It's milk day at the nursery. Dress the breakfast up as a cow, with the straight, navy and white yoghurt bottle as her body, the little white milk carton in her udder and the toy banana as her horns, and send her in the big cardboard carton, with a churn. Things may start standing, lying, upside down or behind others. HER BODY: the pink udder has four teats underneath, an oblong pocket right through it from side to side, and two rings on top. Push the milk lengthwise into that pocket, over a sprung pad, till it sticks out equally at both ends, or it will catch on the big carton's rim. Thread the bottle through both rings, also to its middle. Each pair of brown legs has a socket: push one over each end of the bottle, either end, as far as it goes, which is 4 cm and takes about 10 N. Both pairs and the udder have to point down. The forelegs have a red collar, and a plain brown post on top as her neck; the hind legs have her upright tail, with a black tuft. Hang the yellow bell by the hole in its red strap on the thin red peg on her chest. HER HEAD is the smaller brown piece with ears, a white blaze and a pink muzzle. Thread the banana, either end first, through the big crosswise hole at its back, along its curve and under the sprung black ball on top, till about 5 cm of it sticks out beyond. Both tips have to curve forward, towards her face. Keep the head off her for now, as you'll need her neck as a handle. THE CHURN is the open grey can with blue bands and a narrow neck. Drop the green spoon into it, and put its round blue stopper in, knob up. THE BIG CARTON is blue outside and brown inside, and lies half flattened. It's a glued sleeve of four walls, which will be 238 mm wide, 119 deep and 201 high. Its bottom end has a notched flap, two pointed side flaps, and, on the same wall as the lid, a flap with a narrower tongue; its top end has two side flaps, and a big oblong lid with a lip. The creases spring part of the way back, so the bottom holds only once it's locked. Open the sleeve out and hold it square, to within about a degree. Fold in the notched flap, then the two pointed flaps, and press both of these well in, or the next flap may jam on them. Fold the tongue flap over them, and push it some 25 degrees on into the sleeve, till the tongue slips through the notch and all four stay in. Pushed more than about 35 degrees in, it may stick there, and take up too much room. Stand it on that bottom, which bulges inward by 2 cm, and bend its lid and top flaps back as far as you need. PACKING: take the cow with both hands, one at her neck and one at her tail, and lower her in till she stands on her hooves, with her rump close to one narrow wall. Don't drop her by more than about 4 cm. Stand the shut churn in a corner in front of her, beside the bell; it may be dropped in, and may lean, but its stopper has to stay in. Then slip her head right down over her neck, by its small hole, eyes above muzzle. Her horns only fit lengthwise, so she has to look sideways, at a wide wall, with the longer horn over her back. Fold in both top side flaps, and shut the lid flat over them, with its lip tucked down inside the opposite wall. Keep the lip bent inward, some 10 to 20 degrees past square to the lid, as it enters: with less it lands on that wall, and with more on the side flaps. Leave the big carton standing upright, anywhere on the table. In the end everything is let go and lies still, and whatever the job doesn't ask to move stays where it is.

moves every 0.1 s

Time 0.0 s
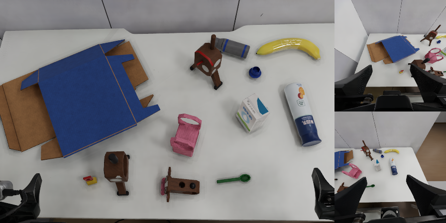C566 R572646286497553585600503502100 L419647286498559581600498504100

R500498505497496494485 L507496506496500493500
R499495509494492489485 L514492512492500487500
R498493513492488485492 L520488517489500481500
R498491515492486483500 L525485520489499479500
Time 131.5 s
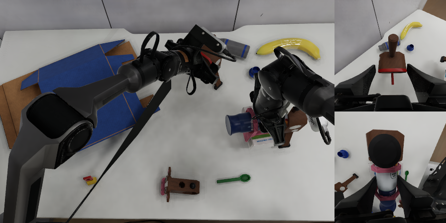C566 R547680322510599503516501401049 L519686373546572551574500433082

R513502497498501496490 L506502506
R513502498498501495490 L506501505
R512501497498501495490 L506501505
R512502497498501496490 L506502504
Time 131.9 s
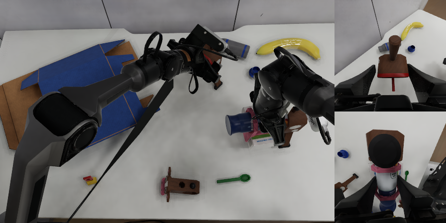C566 R547680322510599503516501401049 L520687374547572552574501433082

R513502497498501496490 L504501502500500499460
R513501498498501495490 L503499501500500499460
R512502497498501495490 L502498500500500500460
R512502497498501496490 L502497500500500500460
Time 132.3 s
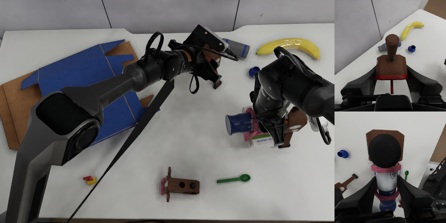C566 R547680322510599503516501401049 L520688375547572552574500433062

R513501498498501496490 L502497500500500500460
R513502497498501495490 L502497500500501500460
R512502497498501495490 L503497500
R512502497498501496490 L502497500
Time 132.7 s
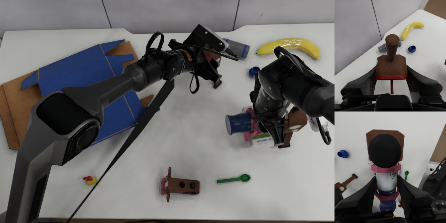C566 R547680322510599503516501401049 L520688375547572552574501433062

R513501498498501496490 L502497499
R513502498498501495490 L502497499
R512502497498501495490 L502498499
R512501497498501496490 L502498499
R512502497498501496490 L501498499
R513502498498501495490 L501498499
R512501497498501495490 L502498499
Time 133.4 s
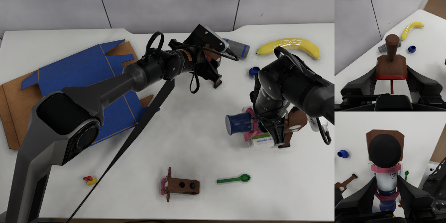C566 R547680322510599503516501401049 L521688375547571552574501432062

R512501497498501496490 L502497499
R512502498498501496490 L501497499
R513502497498501495490 L501498499
R512501497498501495490 L501498499
R512501497498501496490 L501486499
R513502498498501496490 L501474498
R513502498498501495490 L500471484499504501490
R512501497498501495490 L499469471500509502490
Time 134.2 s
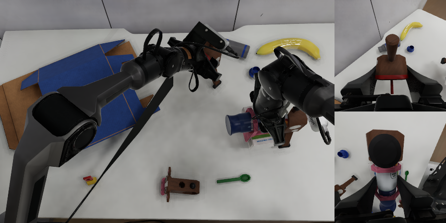C566 R547680322510599503516501401049 L520684373547573550573501431062

R512501497498501496490 L500476473501508502490
R512501498498501496490 L501487466499511503490
R513502498498501495490 L500493459497512503490
R512502497498501495490 L499494452497515505490
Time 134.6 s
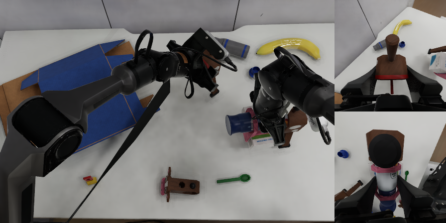C566 R547680322510599503516501401049 L519680363550575544564503423062

R512501497498501496490 L499493450497515505490
R513501498498501496490 L500492450498515504490
R513502498498501495490 L499491450498515504490
R512502497498501495490 L499492450498516504490
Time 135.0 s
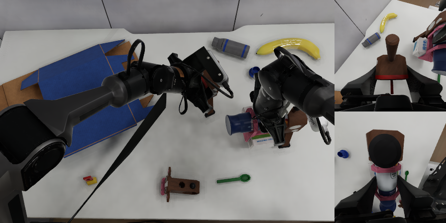C566 R547680322510599503516501401049 L518679349552578536552505415062

R512501497498501496490 L498492449497516505490
R512502497498501496490 L498492449497516505490
R513502497498501495490 L499494463497511503490
R512501497498501495490 L499494463497511503490
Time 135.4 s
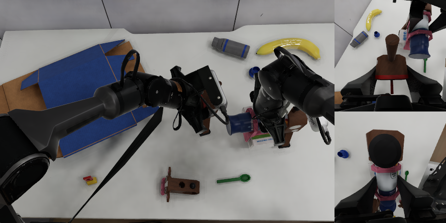C566 R547680322510599503516501401049 L517677334553581526536506407062

R512501497498501496490 L498494462497511503490
R513502498498501496490 L498494460497512503490
R513502498498501495490 L498495463497511503490
R512502497498501495490 L499496474498507502490
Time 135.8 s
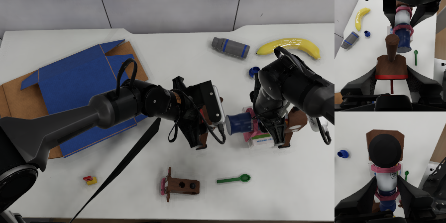C566 R547680322510599503516501401049 L517676324552583519526505404062

R512501497498501496490 L501497479498506501490
R512502497498501496490 L503497481498506501490
R513502497498501495490 L502497484498505501490
R512501497498501495490 L504498487498503501490
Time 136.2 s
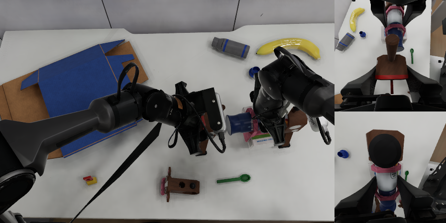C566 R547680322510599503516501401049 L517676320552584516522505402062

R512501497498501496490 L506499490
R513502498498501496490 L508499493
R513502498498501495490 L509500495
R512501497498501495490 L508500497
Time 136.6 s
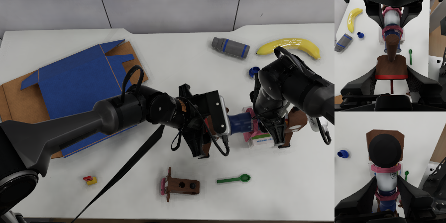C566 R547680322510599503516501401049 L519677319552584515521505402062

R512501497498501496490 L508500498
R512502497498501496490 L509500498
R513502497498501495490 L508499498
R512501497498501495490 L505498498
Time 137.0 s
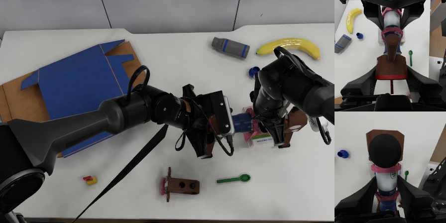C566 R547680322510599503516501401049 L521678319552584515521504402062

R512502497498501496490 L503498498
R513502497498501496490 L502498497
R513501497498501495490 L502498497
R512501497498501495490 L502498497
R512502497498501496490 L502497497
R513502498498501496490 L502497497
R513502498498501495490 L502497497
R512501497498501495490 L502498497
R512501497498501496490 L502498497
R512502497498501496490 L502498497
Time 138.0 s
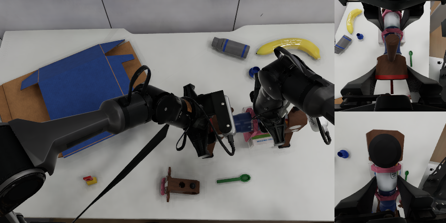C566 R547680322510599503516501401049 L522677319552584515521505402062

R512502498498501495490 L501498497
R512501497498501495490 L501499497
R512501497498501496490 L501499497
R513502498498501496490 L501499497
R513502498498501495490 L501499497
R512501497498501495490 L501499497
R512501497498501496490 L501499497
R513502498498501496490 L500499498
R513502498498501495490
R512502497498501495490
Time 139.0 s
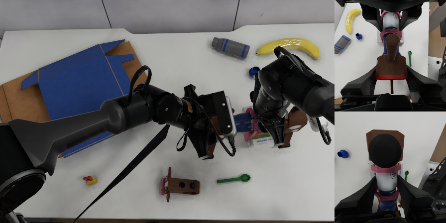C566 R547680322510599503516501401049 L522677318552584514520504402062

R512501497498501496490
R512502498498501496490
R513502497498501495490 L501501500
R512502497498501495490 L501502501501501500490
R512501497498501496490 L502503501
R513502498498501496490 L504503501
R513502498498501495490 L505502502
R512502497498501495490 L507501502
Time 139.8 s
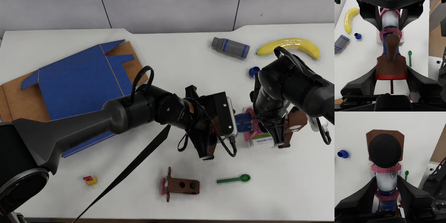C566 R547680322510599503516501401049 L522678318551585514520504402062

R512501497498501496490 L507501502
R512502498498501496490 L507501502
R513502498498501495490 L506502502
R512501497498501496490 L505502502
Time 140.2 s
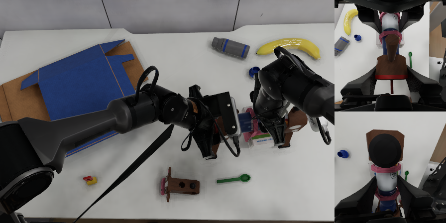C566 R547680322510599503516501401049 L524679319552584514519504402062

R512501497498501496490 L504504502
R512502497498501495490 L503505502
R512502497498501495490 L502505502
R512501497498501496490 L503504502502500498490
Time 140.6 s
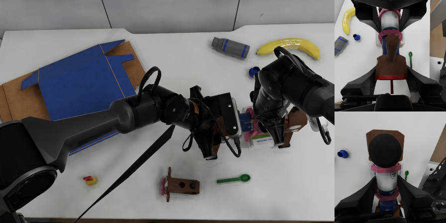C566 R547680322510599503516501401049 L525680319551585514519504402062

R513501498498501496490 L504505502502500496490
R513502498498501495490 L505505502502500494490
R512502497498501495490 L505505502501499493490
R512501497498501496490 L505505503501499493490
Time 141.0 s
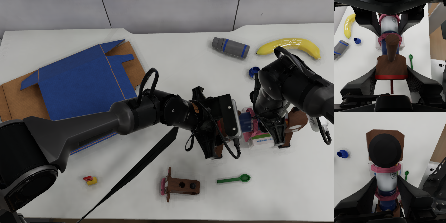C566 R547680322510599503516501401049 L527680319557581514518505402062

R512501498498501496490 L504505503501499494490
R512501498498501496490 L504504503501499494490
R512502498498501496490 L503503502501499495490
R512501498498501496490 L503502502501499495490
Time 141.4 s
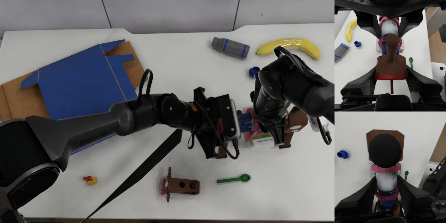C566 R548680322510599502516501401049 L529680319562577515518504402062

R511501498498501496490 L504501502501498495490
R511501498498501496490 L505500502501499496490
R510501498498501496490 L503499502501499497490
R509501498499501496490 L502499502
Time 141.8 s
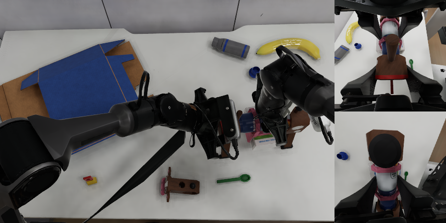C566 R549680322511599502515500401049 L530681319565575515518504402062

R508501499499501496490 L501499502
R508501499499500496490 L500499502
R508501499499500497490 L500499502
R508501499499500497490 L500499502
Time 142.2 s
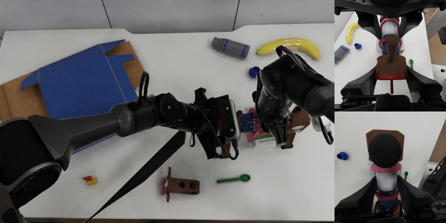C566 R549680322511599502515500401049 L530681319565574515518504402062

R508501498499500497490 L500499502
R508502498499501497490 L500499502
R508502499499501497490 L500499502
R508501498499501497490 L500499502
R508501498499500497490
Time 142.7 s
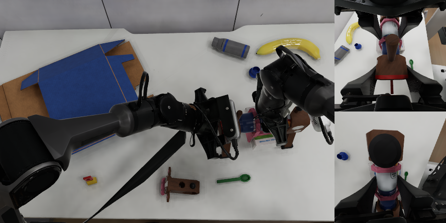C566 R549680322511599502515500401049 L530681319565574515518504402062

R508502498499500497490
R508502498499500497490
R508501498499501497490 L503499502
R508501498499501497490 L506499502
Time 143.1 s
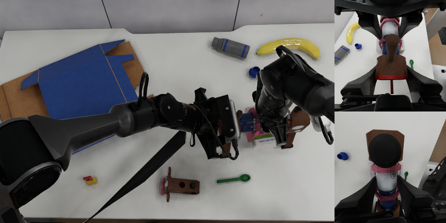C566 R549680322511599502515500401049 L530681319565574516519504402062

R508501498499501497490 L509499503
R507502498498500497490 L511499503
R506502497498500497490 L512499503
R504501497 L513498502
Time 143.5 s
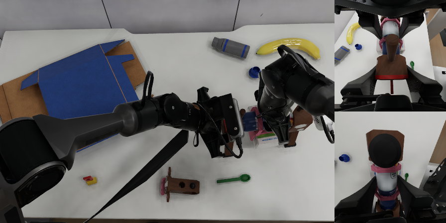C566 R551680323513599503515501401049 L532681320565574516520504402062

R503502496 L513498502
R501502495 L514498502
R499502495 L514498501
R498502495 L514498501
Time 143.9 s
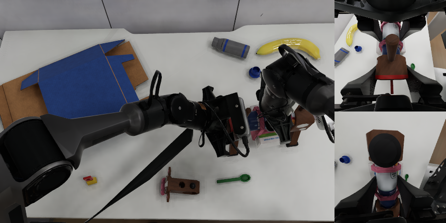C566 R551680323514599502515500401049 L535681321565574516520504402062

R498502495 L512498501
R499502495 L512498501
R499501495 L512498501
R499501495 L512498501
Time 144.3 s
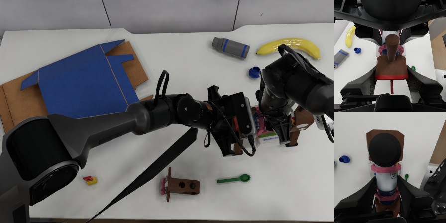C566 R551680323514599502515500401049 L538681321565574517520504402062

R499501495 L512498501
R499501495 L512499501
R499501495 L506499500
R498501495 L502499500
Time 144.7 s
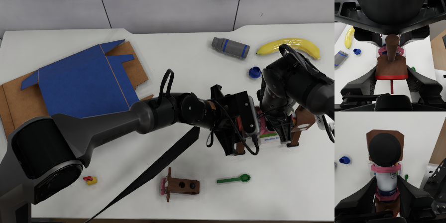C566 R552680323514599502514500401049 L539681321565575516519504402062

R497501495 L499499499
R497501495 L496499499
R497501496 L493499499
R498502497 L492499500
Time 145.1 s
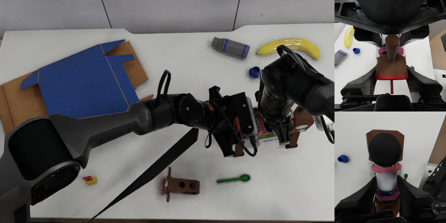C566 R551680322514599501515499401049 L538681320565574515519503402062

R500501498 L494499501
R502501499 L496499502
R504501500 L498499503
R504501500 L498499503
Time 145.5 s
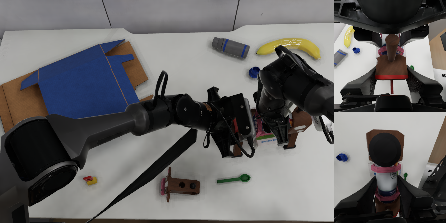C566 R550680321513599501515499401049 L537681320565574515519503402062

R504501500 L498499503
R505501500 L498499503
R504501500 L498499503
R505501500 L498499503
R505501500 L498499503
R504501500 L498499503
R504501500 L498499503
R505501500 L498499503
R505501500 L499499503
R505501500 L499499502
R505501500
R505501500
R505501500 L499499502
R504501500 L499499502
R504501500 L500500501500500500514
R504501500 L500500500500500500514
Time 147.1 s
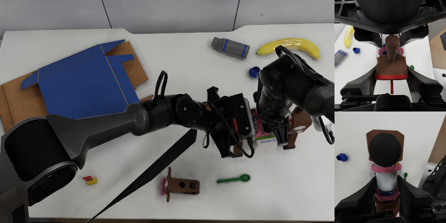C566 R550680321513599501515499401049 L537681320565574516519504402068

R504501500 L492492499500500500512
R504500500 L484484495
R504500501 L478480492
R504500500 L475480490
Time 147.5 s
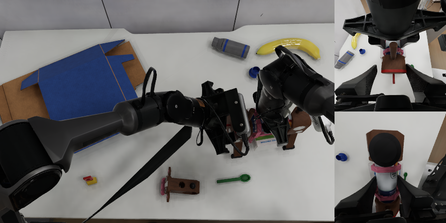C566 R549681321513599501515499401049 L534675321567572518520507402074

R504500500 L473488489495498503500
R504500500 L472495488493496504500
R503500500 L472504485491493505500
R503500500 L472510483489492506500
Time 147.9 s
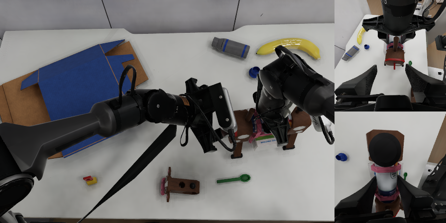C566 R549681321513599501515499401049 L525669320564574521527504404074

R509499504500494499490 L471513482488491507500
R516498508500488498490 L471513484488490507500
R521497512501483498490 L469513484488489507500
R522495514502480499490 L468513484487488507500
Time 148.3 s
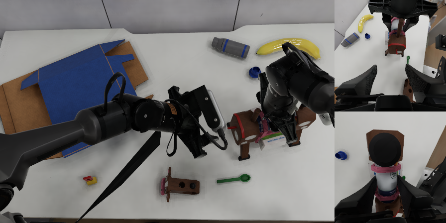C566 R554681322513599500528496404049 L516670318558578522538497408074

R522494517502479499490 L464513482486487508500
R522492518503477499490 L460514481485485509500
R522491520504477500490 L455514480484483509463
R522490521504477500490 L453515480483482510463
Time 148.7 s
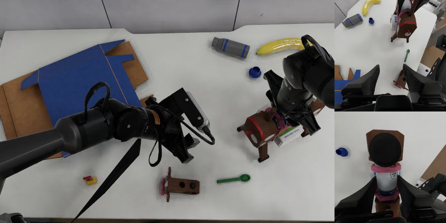C566 R561680325513599501550494414049 L504672314549584521554489417051

R520490522505477500490 L452515480483482510477
R518489522505476500490 L453515479483482510500
R511491520505476501490 L452515479483482510500
R504492519504477501490 L452515479483481511500
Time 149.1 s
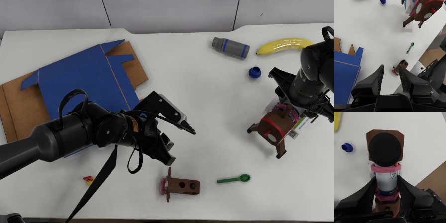C566 R566679329511599504572495430049 L490674310539591517571482432038

R492494517504477500490 L453515480484481511500
R482495516504477500490 L453516481484481511500
R472497514504477500490 L455517482484481510500
R465498513504477501490 L457519483483481510500
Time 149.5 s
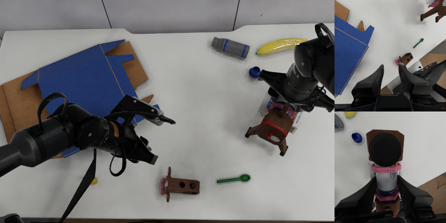C566 R563678332510599506585495448049 L478677308530595512584480449038

R461498512504477501490 L459520484483481510500
R461498512505478501490 L460520485483482511500
R463498512505479501490 L461520485483482511500
R466497512505481502490 L461520485483481511500
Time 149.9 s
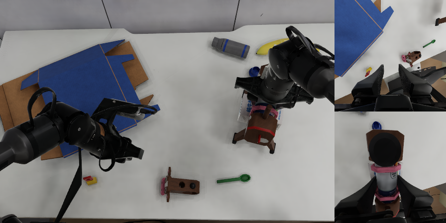C566 R550680333507599508596495474049 L465682306520598503595481474038

R469497512504483502490 L461522485483481511500
R471497511504485502490 L461522484483481511500
R471496511504485501490 L461522483482482511500
R472496510504486501490 L462521482482482510500
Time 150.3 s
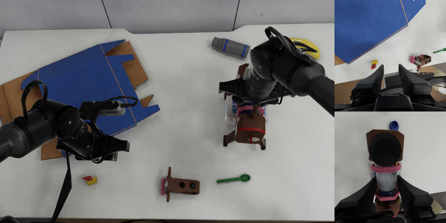C566 R542680334505599509599496490049 L455686306514599496599486495038

R480496509504490502490 L472517483485488508500
R483495508504491502490 L475515483486489508500
R484496508504492501490 L476514484487490507500
R482495509504492501490 L476513484487490507500
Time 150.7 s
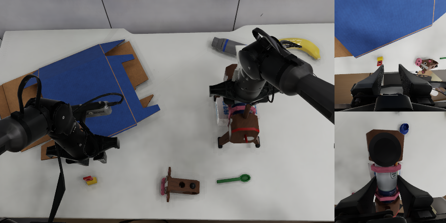C566 R536681335503599510600496502049 L447690305510599487599492512038

R486495509504494502490 L481511484489493506500
R489494508504495502490 L484510484489494506500
R490494508503495502490 L485509485489494506500
R489494508504495502490 L485509485489494505500
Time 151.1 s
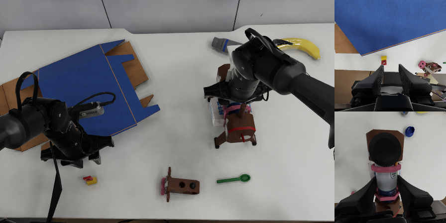C566 R533681336502599510600497509049 L443692304508598483598495520038

R489494508504495502490 L486508485490495505500
R490494507503496501490 L486508485490495505500
R489494507503496502490 L486508484490495505500
R490494507503497502490 L488508484490496504500
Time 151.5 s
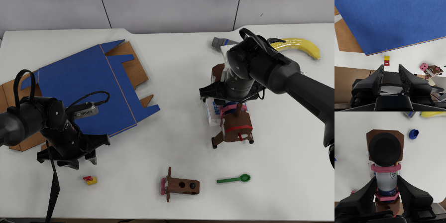C566 R530682336502599510599497514049 L440694304507598481597498526038

R493494506503498502490 L491506485491498504500
R496494506503499501490 L493505485492499503500
R497494506503500501490 L494504485492500503500
R497494506503500501490 L494504486492500503500
R497493506503500502490 L495504486492500503500
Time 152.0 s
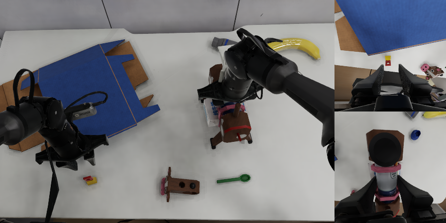C566 R529682336502599510599497515049 L439694303507598479596499527038

R498493506503500502490 L495504486493500503500
R498493506503500501490 L495503487493500503500
R498493506503500501490 L495503487493500503500
R498493506503500502490 L495503487493500503500
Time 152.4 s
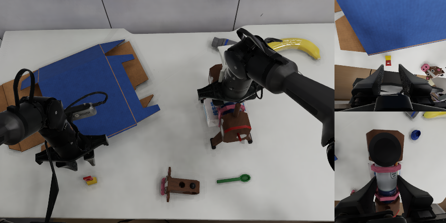C566 R529682336502600510599497515049 L439694303507597479596499527038

R498493507504500502490 L496503487493500503500
R498494507504500502490 L496503487493500503500
R498494507504501502490 L496503489495500502500
R498494507504501502490 L497502491496500501500
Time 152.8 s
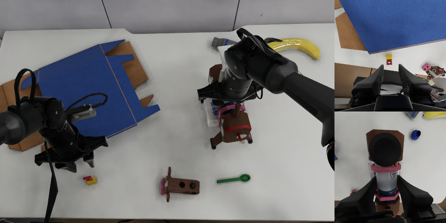C566 R529682336502600510599497515049 L438695302506597477596501528038

R498493507504501502490 L497502492496500501500
R498494506504500502490 L497502492496501501500
R498494507504500502490 L497502492496501502500
R498494507504501502490 L497502492496501502500
R498493507504501502490 L497502492496501502500
R498493507504501502490 L497502492496501501500
R498494507504500502490 L498502492496500501500
R498493507504500502490 L498502492496500501500
R498493507504501502490 L498502492496501501500
R498493507504501502490 L498502492496501501500
R498494507504501502490 L498502492496501502500
R498494507504500502490 L498502492496501502500
R498493507504500502490 L497502492496501501500
R498493507504501502490 L498502492496500501500
R498494507504501502490 L498502492496500501500
R498494507504501502490 L498502492496501502500
R498493507504501502490 L498502492496501502500
R498493507504500502490 L497502492496501501500
R498494507504500502490 L498502492496500501500
R498493507504501502490 L498502492496500501500
R498493507504501502490 L498502492496501502500
R498494507504501502490 L498502492496501502500
R498494507504501502490 L497502492496501501500
R498493507504500502490 L498502492496500501500
R498493507504500502490 L498502492496500501500
R498493507504501502490 L498502492496501502500
R498494507504501502490 L498508489495501502500
R498494507504501502490 L497513486494501502500
R498493507504501502490 L498518485494501502500
R498493507504500502490 L498520486495501502500
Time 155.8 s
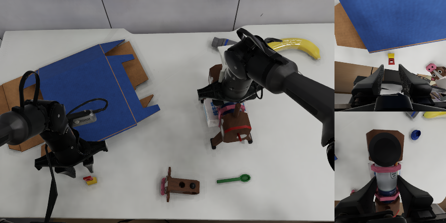C566 R529682336502600510599497515049 L437698299504596472596504528038

R498494507504500502490 L500518488496501501500
R498494507504501502490 L500516489497501501500
R498493507504501502490 L501511491497501501500
R498493507504501502490 L501510491497500501500
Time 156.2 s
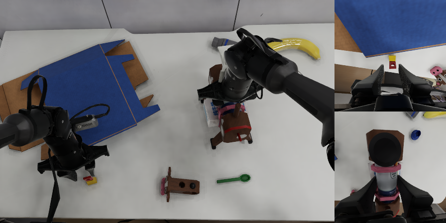C566 R529682336502600510599497515049 L437702298503596472596505527038

R498494507504501502490 L502510491497500500500
R498494507504500502490 L501508491497500500500
R498493507504500502490 L501508491
R498493507504501502490 L501509491
